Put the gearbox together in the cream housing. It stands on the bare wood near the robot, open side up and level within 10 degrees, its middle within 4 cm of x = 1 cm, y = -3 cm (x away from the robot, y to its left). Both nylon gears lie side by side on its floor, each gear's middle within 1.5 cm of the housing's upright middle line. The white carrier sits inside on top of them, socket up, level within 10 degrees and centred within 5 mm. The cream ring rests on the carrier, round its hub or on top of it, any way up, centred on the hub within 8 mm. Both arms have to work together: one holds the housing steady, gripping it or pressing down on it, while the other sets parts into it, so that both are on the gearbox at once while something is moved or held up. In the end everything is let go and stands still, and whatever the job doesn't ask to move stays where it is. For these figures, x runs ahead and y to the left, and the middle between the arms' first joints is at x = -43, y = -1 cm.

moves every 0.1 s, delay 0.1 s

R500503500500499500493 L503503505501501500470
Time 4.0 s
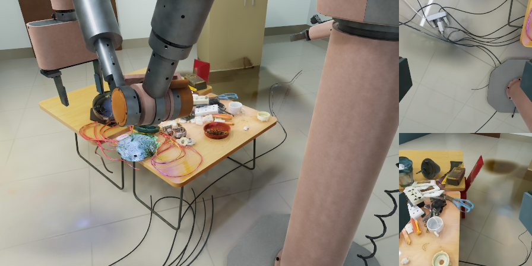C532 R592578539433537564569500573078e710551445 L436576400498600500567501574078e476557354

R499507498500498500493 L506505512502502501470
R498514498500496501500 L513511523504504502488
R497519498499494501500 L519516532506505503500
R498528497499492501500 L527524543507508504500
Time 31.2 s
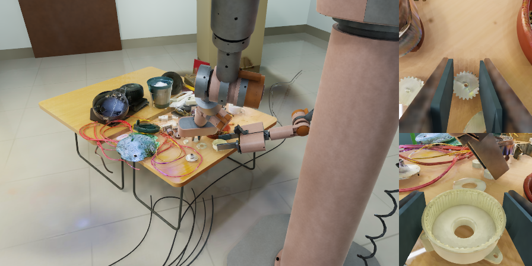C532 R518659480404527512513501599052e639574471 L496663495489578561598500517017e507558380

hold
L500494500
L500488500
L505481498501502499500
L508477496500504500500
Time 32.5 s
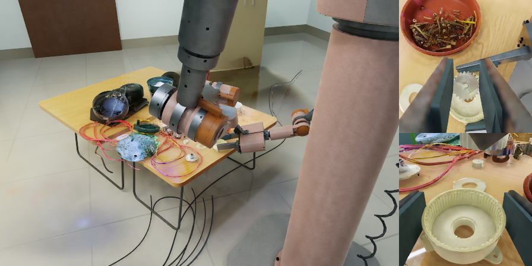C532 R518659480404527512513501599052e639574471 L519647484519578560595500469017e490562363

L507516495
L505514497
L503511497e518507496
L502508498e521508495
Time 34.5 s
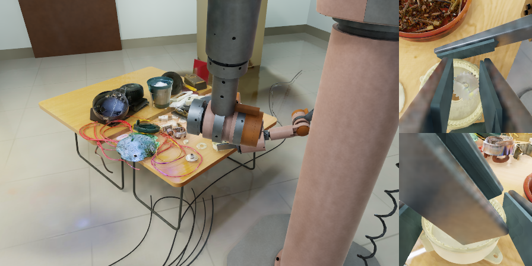C532 R518659480404527512513500599052e639574471 L522657482520578559595499469017e504567362

hold
hold
hold
L500500500500500500514
L500500500500500500506
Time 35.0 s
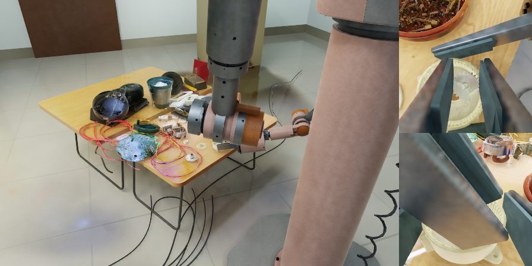C532 R518659480404527512513500599052e639574471 L522657482520579559595499469021e504567362

hold
hold
hold
hold
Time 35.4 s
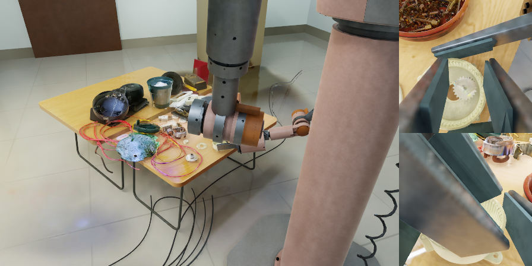C532 R518659480404527512513500599052e639574471 L522657482520578559595499469024e504567362

hold
L500494500
L500486500
L493484502501497500507
L486485503500495500507
L468491507500488500500
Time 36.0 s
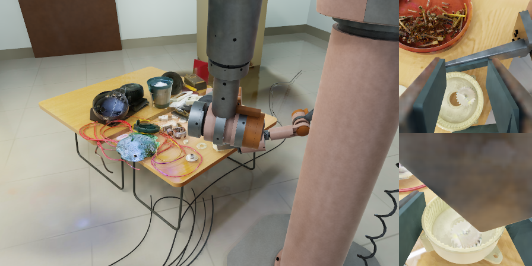C532 R518659480404527512513500599052e639574471 L522651484519578560596499471029e505568361

L452495512500482500500e509500504
L443497514500479500500
L444497514500478500500
L452498512500482501500
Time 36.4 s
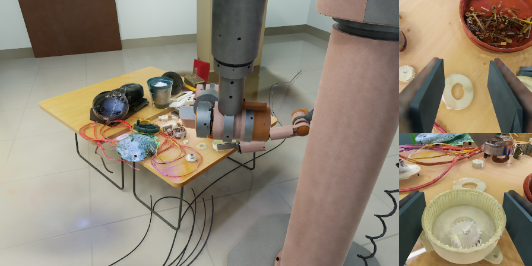C532 R518659480404527512513500599052e639574471 L501650487502579562600499498030e507567362

L460498511500485501500e493492515
L475506507500491500500e486492512
L485512504500497502500
L493516500
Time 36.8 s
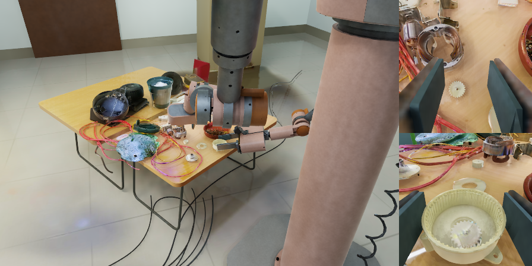C532 R518659480404527512513500599052e639574471 L488651492490578562599499516030e507565368

L496518498
L500513501e490494507
L500509501e487495505
L500504500
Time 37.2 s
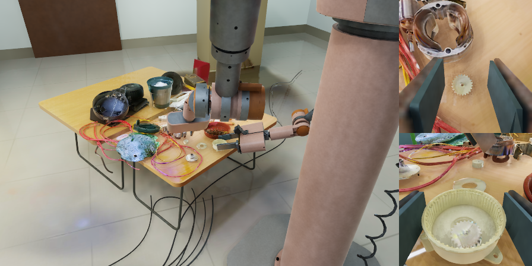C532 R518659480404527512513500599052e639574471 L487657492490578562598499518030e506563371

L499502499
hold
hold
L499502500500497500500
L498503500500494500500
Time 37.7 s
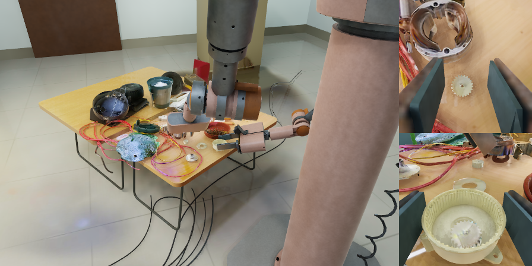C532 R518659480404527512513500599052e639574471 L486658492489578561598500518030e505562372

L497504500500491500500
L500506500500490500500e511498508
L500506500500490500500e505495510
L498506500499491501500
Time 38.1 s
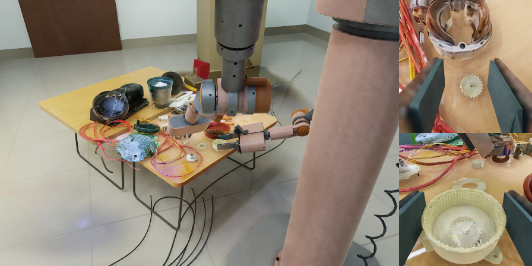C532 R518659480404527512513500599052e639574471 L485660491481578559595499533030e509562375

L499507501500494501500
L500508502
L500509499
L499507498
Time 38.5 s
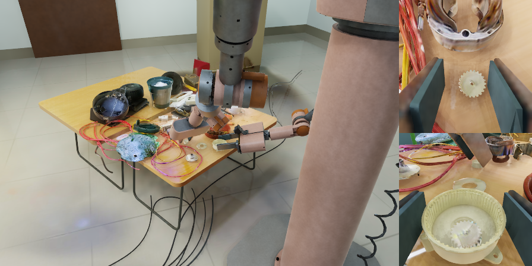C532 R518659480404527512513500599052e639574471 L485663491476578557592499540030e508560379

L499503498499500501495
L499501499499500500495
L500500500
L500500500
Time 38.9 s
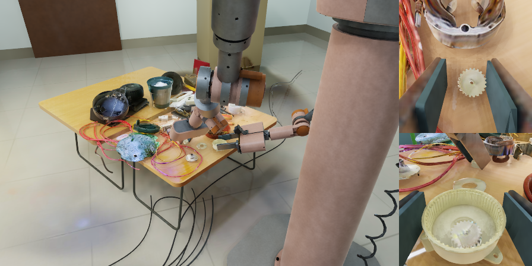C532 R518659480404527512513500599052e639574471 L485664491476578557592500539027e507559380

hold
hold
L500500500500500500495
L500500500500500500495
L500500500500500500492
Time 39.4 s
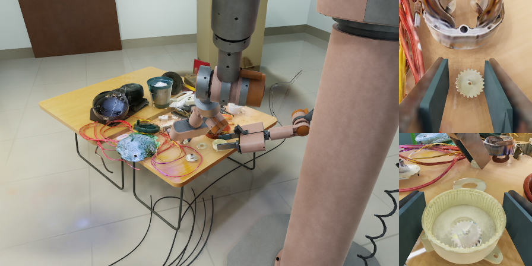C532 R518659480404527512513500599052e639574471 L485664491476578557592500539023e507559380

L500500500500500500492
L500500500500500500492
L500500500500500500492
L500500500500500500493
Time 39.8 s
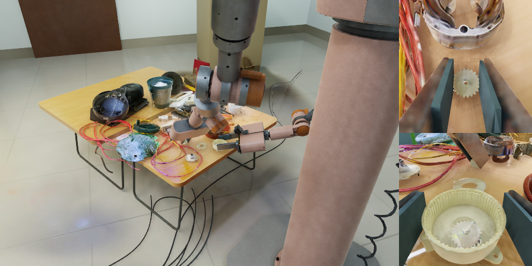C532 R518659480404527512513500599052e639574471 L485664491476578557592500539017e507559380

L500500500500500500495
L500500500500500500506
hold
hold
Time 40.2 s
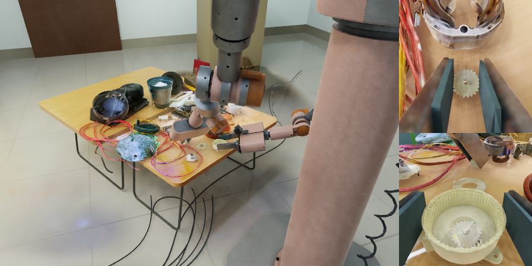C532 R518659480404527512513500599052e639574471 L485664491476578557592500539017e507559379

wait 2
L500494500
L500488500
L504481500501502499500
L507478499501504500500
L520481497500512500500
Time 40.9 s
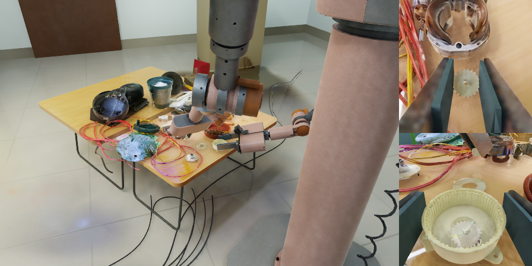C532 R518659480404527512513500599052e639574471 L486658491477578558593500537017e504561375

L532484495500521499500
L539485493501526499500
L541485492500529499500e472498484
L538485493500526499500e478495492
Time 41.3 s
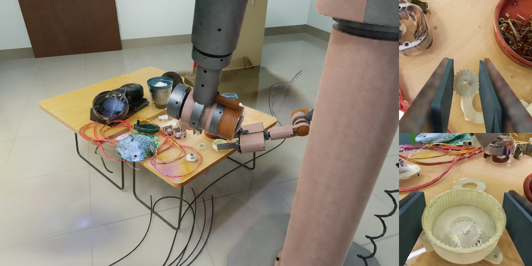C532 R518659480404527512513500599052e639574471 L500652489497579562600501504017e495562367

L535486495501521498500
L526492495500518500500
L520495495500515500500
L514504496500508499500
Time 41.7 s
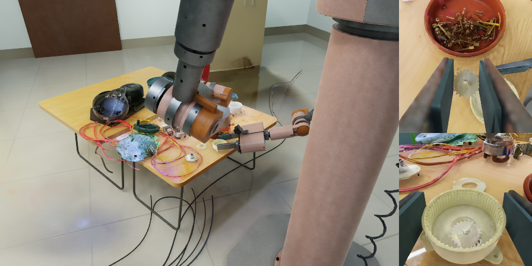C532 R518659480404527512513500599052e639574471 L513647487517578560596500473017e488560365

L508514496
L505516496e524512495
L504514497e527514494
L505509499
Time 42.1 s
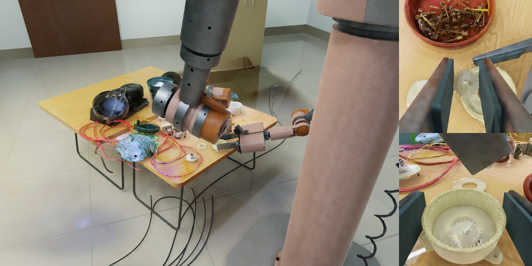C532 R518659480404527512513500599052e639574471 L515652485520578559595500468017e491562365

L503508499
L501505499
Le509504498
Le508504497
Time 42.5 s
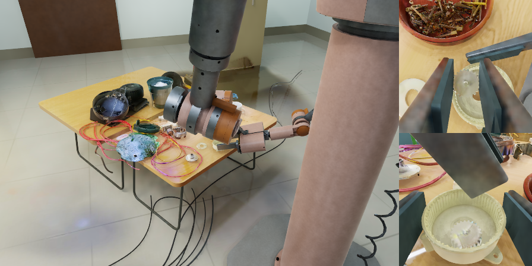C532 R518659480404527512513500599052e639574471 L516655484520578559595500469017e495563365

hold
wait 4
L501502499
L502505499
L503506499e515505499
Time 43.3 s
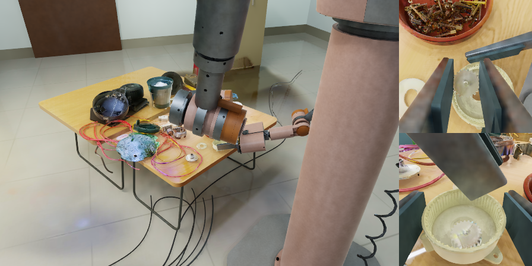C532 R518659480404527512513500599052e639574471 L517655484520578559595499469017e497564364

L502505499e516505498
L502503499
hold
hold
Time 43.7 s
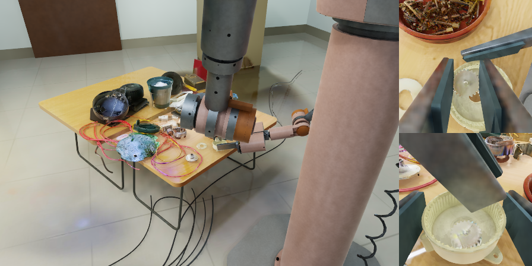C532 R518659480404527512513500599052e639574471 L517657484520578559595499469017e501566364

hold
hold
L500500500500500500514
L500500500500500500506
hold
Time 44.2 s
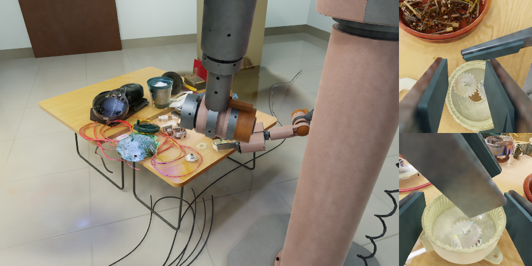C532 R518659480404527512513500599052e639574471 L517657484520578559595499469025e501566364

hold
hold
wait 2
L500493500
L500486500
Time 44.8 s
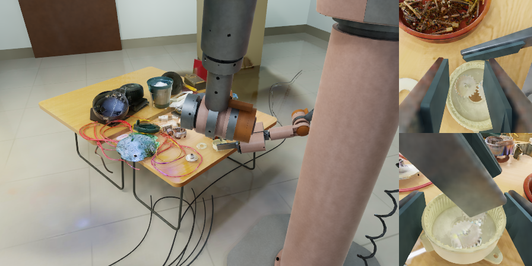C532 R518659480404527512513500599052e639574471 L517656484520578559595499469023e501566363

L495483496500496500520
L490482493500493500520
L477487479499484500506
L466489470498476500500e530517461
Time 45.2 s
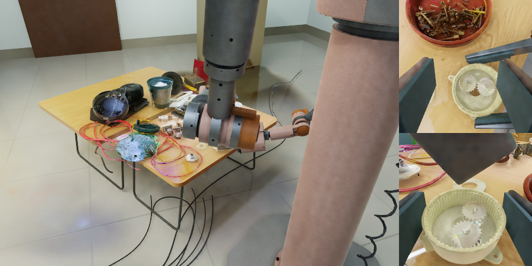C532 R518659480404527512513500599052e639574471 L515649482515578561597499478043e504568357

L462492465497474501500
L462492465497473500500
L470493472499478500500
L476495477499482500500e510503484
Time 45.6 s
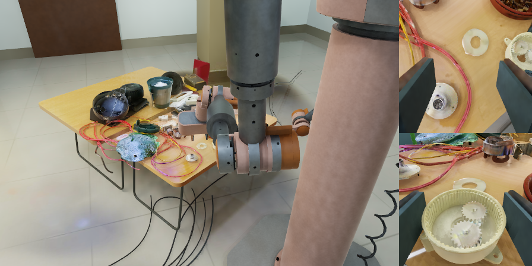C532 R518659480404527512513500599052e639574471 L499646468492581558599499515043e515573344

L485504486499489500500e494501491
L492512492499496501500
L496516496
L499516499
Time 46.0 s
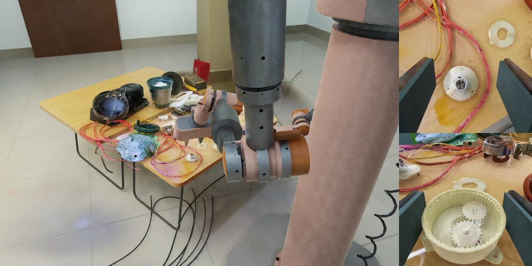C532 R518659480404527512513500599052e639574471 L494648463484581556596499529043e517574341

L500513500e486499501
L500509500e483499500
L499504500
hold
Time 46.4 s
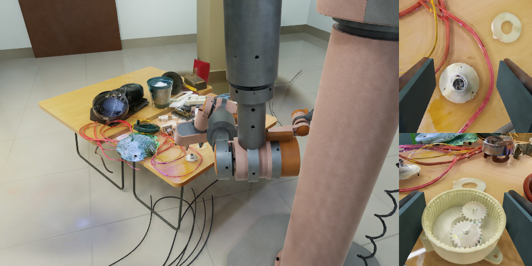C532 R518659480404527512513500599052e639574471 L494653464484581556596498529043e514574342

hold
hold
L499502500500500500495
L497504501500500500495
L497507501500500500492
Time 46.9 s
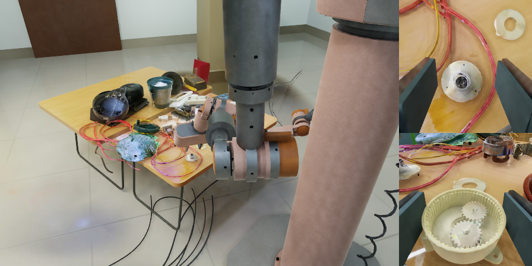C532 R518659480404527512513500599052e639574471 L494654463484581556596499529040e513574342

L498509501500500500492
L499509500500500500492e488498502
L499509500500500500492e486498502
L499507500500501501492
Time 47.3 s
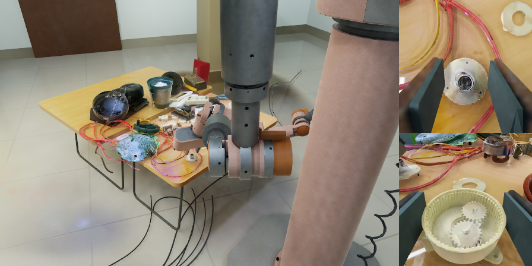C532 R518659480404527512513500599052e639574471 L493657464484581556595498530029e512573343

L500506499500500501493
L500505500
L500505500e491498502
L500503500500500500495e490498501
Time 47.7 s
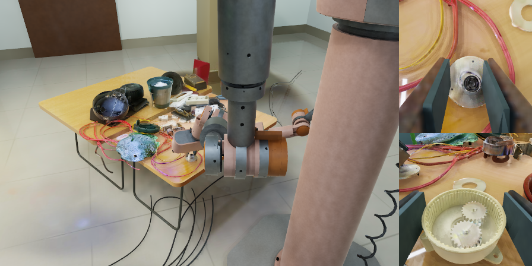C532 R518659480404527512513500599052e639574471 L492660463483581556595499530022e510573343

L501500501500501500495
L499500500500500500492
L499500500500500500492
L500500500500500500494
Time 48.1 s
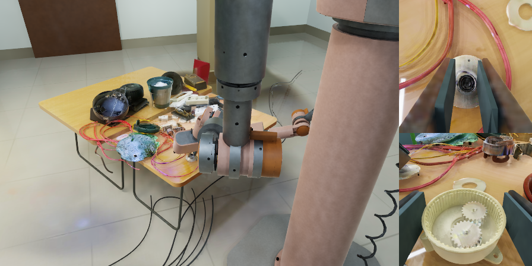C532 R518659480404527512513500599052e639574471 L493660463483581556595499530014e508573343

L500499500500500500495
L500500500500500500495
L500500500500500500495
L500500500500500500495
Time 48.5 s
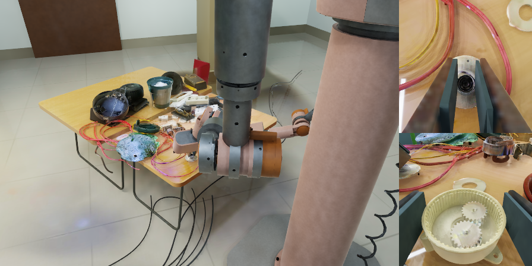C532 R518659480404527512513500599052e639574471 L493660464483581556596499530011e508573343

L500500500500500500506
hold
hold
hold
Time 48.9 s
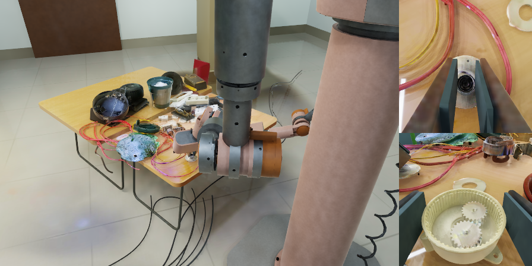C532 R518659480404527512513500599052e639574471 L493660464483581556596499530012e508573343

L500493500
L500485500
L504478503500502500500
L507476506500505500500
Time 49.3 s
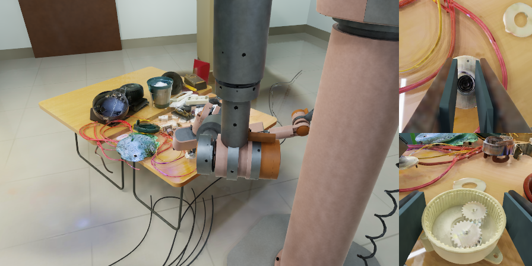C532 R518659480404527512513500599052e639574471 L493656464484581556596499529012e507572343

L521480518500515500500
L533485528500524500500
L539487533501527500500
L539489533500527500500e487488535
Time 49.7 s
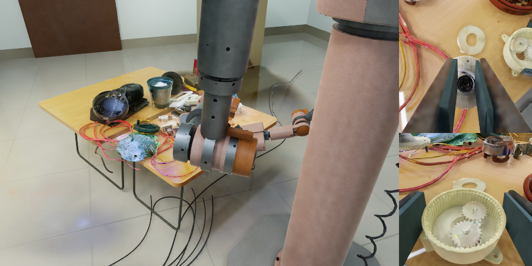C532 R518659480404527512513500599052e639574471 L503649472498581558600499504012e499570348

L533492527500523500500e499491532
L527492524500517499500
L519501515500511499500
L512511505500505499500
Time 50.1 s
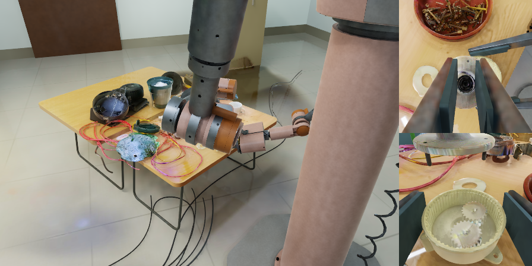C532 R518659480404527512513500599052e639574471 L515646482516581556596500473012e495565360

L506516500e523507501
L504516497e527509498
L505513497
L504510498
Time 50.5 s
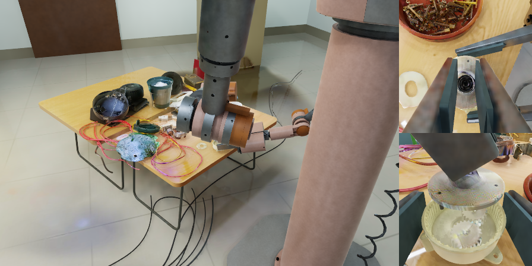C532 R518659480404527512513500599052e639574471 L518652482518581555595499469012e500566362

L501505499
Le505502500
Le505501500
hold
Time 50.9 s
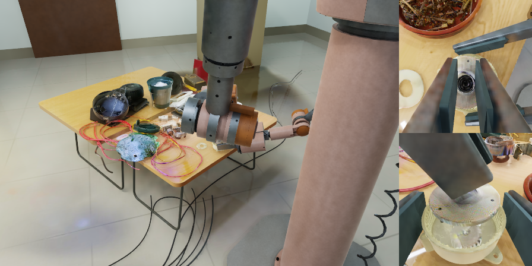C532 R518659480404527512513500599052e639574471 L518654482518581555595499470012e502567362

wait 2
L501501500
L501502500
L501502500
L501502499
L501502500
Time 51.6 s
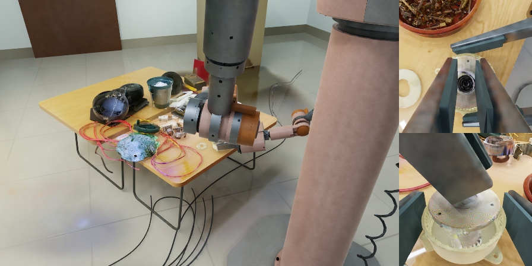C532 R518659480404527512513500599052e639574471 L519654481518581555595499470012e503567362

L501503500
L501503500e507501500
L500502500e507501500
L501502500
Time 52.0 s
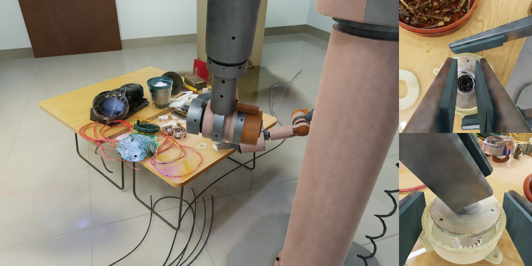C532 R518659480404527512513500599052e639574471 L519655482518581556595499469012e504567362

L500503499
L500503499
L500502500
L500502500
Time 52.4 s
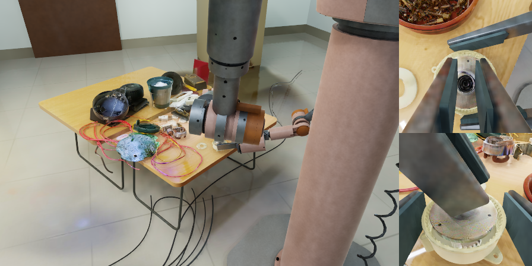C532 R518659480404527512513500599052e639574471 L519656481518581555595499470012e505567362

L500503500
L501503500
L500503499
hold
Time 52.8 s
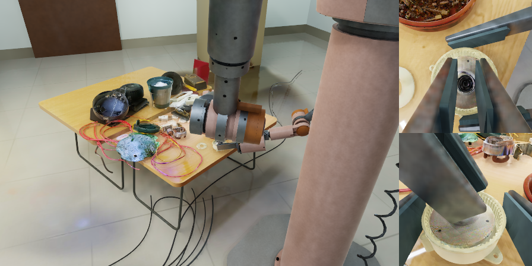C532 R518659480404527512513500599052e639574471 L519657481518581555595499469012e505567362

hold
hold
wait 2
L500500501500500500514
L501500501500500500511
